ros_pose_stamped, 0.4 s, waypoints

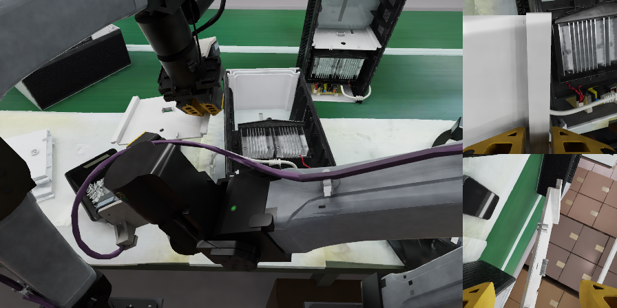R 193 126 211, 82 47 -33, 10 46 88, 49. L 293 50 230, 17 -25 -95, -10 -97 24, 12. Camera -90 -3 546, 66 2 -75, 2 -100 -1
right_pose: {position: {x: 0.1926, y: 0.1258, z: 0.2114}, orientation: {x: 0.277, y: 0.768, z: 0.440, w: 0.373}}
right_gripper: {position: 0.0490}
left_pose: {position: {x: 0.2926, y: 0.0502, z: 0.2305}, orientation: {x: 0.988, y: -0.038, z: 0.089, w: 0.124}}
left_gripper: {position: 0.0119}

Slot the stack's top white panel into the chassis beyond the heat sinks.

right_pose: {position: {x: 0.1992, y: 0.1239, z: 0.2308}, orientation: {x: 0.300, y: 0.743, z: 0.460, w: 0.383}}
right_gripper: {position: 0.0478}
left_pose: {position: {x: 0.2952, y: 0.0520, z: 0.2419}, orientation: {x: 0.984, y: -0.040, z: 0.114, w: 0.130}}
left_gripper: {position: 0.0000}
